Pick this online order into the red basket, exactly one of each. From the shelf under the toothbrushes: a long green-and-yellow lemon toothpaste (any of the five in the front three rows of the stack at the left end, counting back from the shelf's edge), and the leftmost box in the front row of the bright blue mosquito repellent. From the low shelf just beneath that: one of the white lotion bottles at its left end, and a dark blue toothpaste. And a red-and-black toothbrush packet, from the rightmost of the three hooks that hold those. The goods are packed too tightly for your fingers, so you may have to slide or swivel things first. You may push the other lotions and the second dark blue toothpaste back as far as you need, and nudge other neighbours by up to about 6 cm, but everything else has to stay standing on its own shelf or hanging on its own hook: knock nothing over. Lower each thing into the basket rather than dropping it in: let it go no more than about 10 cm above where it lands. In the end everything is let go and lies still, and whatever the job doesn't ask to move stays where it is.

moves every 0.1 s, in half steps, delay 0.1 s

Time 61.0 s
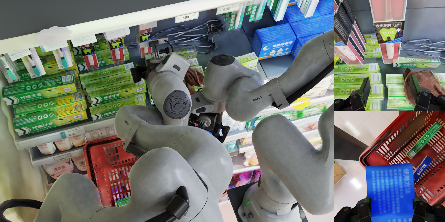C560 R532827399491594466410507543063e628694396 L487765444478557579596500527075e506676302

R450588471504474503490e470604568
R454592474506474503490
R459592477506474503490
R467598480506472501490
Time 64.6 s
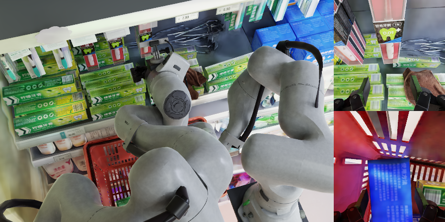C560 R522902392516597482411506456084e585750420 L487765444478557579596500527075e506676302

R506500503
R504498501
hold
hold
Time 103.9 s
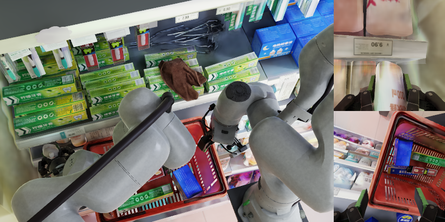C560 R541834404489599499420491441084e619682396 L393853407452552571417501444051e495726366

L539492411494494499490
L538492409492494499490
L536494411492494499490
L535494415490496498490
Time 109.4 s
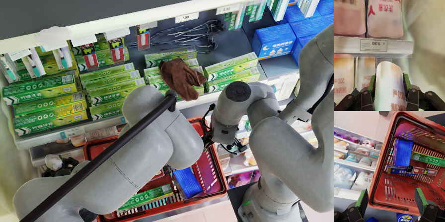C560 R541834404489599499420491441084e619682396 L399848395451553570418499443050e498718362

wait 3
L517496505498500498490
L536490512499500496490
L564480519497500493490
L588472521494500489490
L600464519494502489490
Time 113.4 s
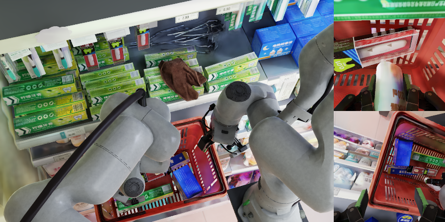C560 R541834404489599499420491441084e619682396 L455905407480585549406499465050e483739373

L518534481491506494490
L520538479491506494490e476524508
L520538477489506494490e472526509
L516532478490506496490
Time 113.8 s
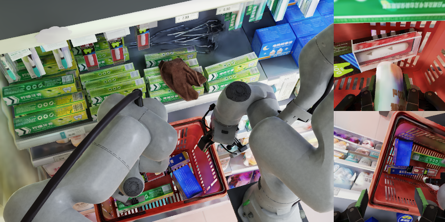C560 R541834404489599499420491441084e619682396 L456907408481586548406499466050e481741374

L513526482490504496490
L513520482492504497519
L518518479493504495519
L520518477493504495519
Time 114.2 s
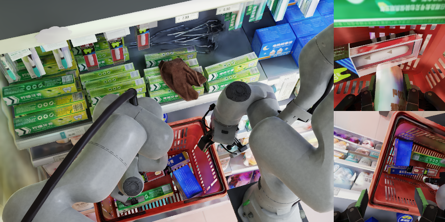C560 R541834404489599499420491441084e619682396 L455908408481586548406499465055e478742375

L518518477493504495513
L516516478492504497500
L509514485494502497500
L503510492
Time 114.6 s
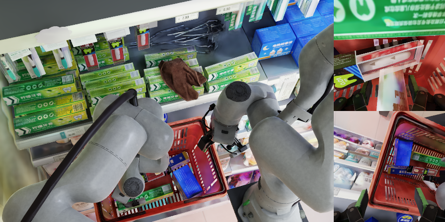C560 R541834404489599499420491441084e619682396 L457910406483587546405499468068e479742375

L500504498
hold
hold
hold
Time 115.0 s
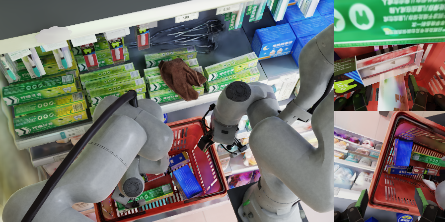C560 R541834404489599499420491441084e619682396 L457911405484588545405499468068e478743375

hold
hold
hold
hold
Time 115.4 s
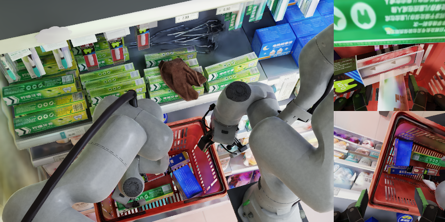C560 R541834404489599499420491441084e619682396 L457911405484588545405499468068e478742375

hold
L504480490
L507464481
L512426466
L517390450500500502500
L521356451e529348499
L522332455502500502500e526328492
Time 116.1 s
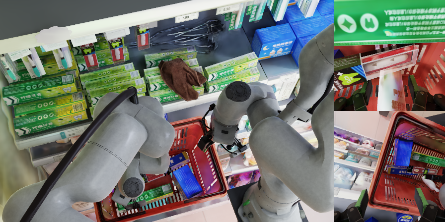C560 R541834404489599499420491441084e619682396 L458906401484589543406499467068e479737375

L516362468
L509358473
L502358474505502505500
L502348474506502503500e497348471
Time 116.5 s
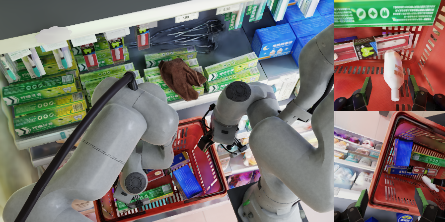C560 R541834404489599499420491441084e619682396 L462887397484590541406500465068e481717375

L504336476508502503500e488336461
L504334478508502503500
L504338478508502501500
L500364476508502503500
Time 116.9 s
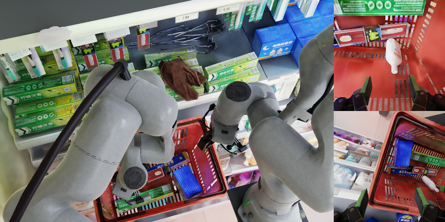C560 R541834404489599499420491441084e619682396 L463870396486590542407502464068e480702372

L496390475508502503500
L492426478505504505500e483428467
L491454484505504507500e490454478
L490472488505504507500
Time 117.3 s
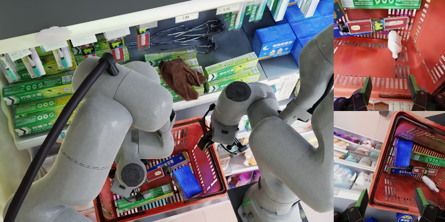C560 R541834404489599499420491441084e619682396 L464857394487589543407504464068e477688367

L491480492505502507500
L491482494505502507500
L492482497505502507500
L494482497503502507500
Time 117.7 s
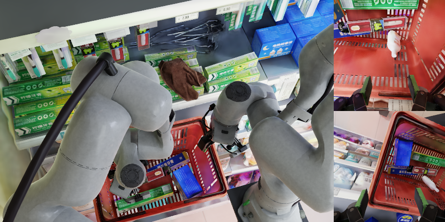C560 R541834404489599499420491441084e619682396 L464856393487589544406503465068e477687367

L496484497
L500488500
L500492502
hold
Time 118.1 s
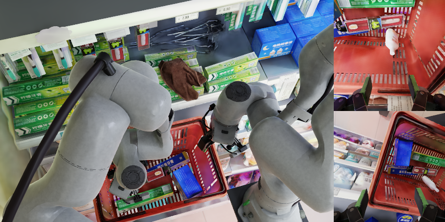C560 R541834404489599499420491441084e619682396 L463854392485588545406501465068e476685366

hold
L500504500
L500506500
L500506500
L500506500
L500506500
L500506500
L500506500
L500506500
L500506500
L500506500
L500506500
L500506500
L500504500
L502504502
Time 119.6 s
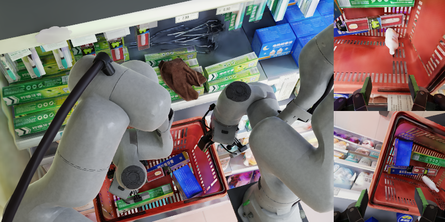C560 R541834404489599499420491441084e619682396 L463853392485588545406501465068e476684365

L501502504
L503502505
L502502502
L502500502
hold
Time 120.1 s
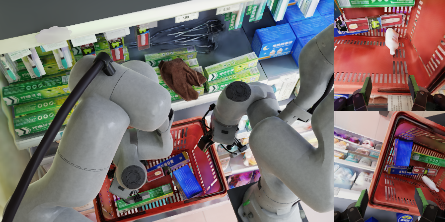C560 R541834404489599499420491441084e619682396 L463854393485588545406501465068e476685366

hold
hold
hold
hold
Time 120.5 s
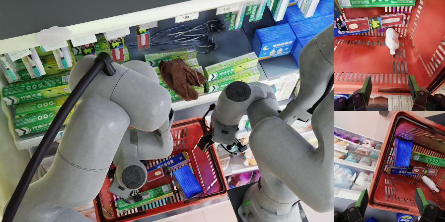C560 R541834404489599499420491441084e619682396 L463854393485588545406501466068e476685366

hold
hold
hold
hold
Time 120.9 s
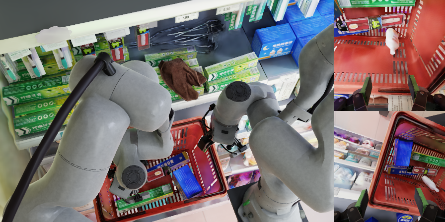C560 R541834404489599499420491441084e619682396 L463854393485588545406501466068e476685366

hold
hold
hold
hold
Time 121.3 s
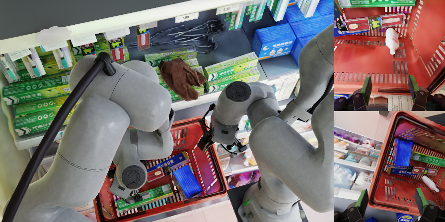C560 R541834404489599499420491441084e619682396 L463854393485588545406501466068e476685366

done
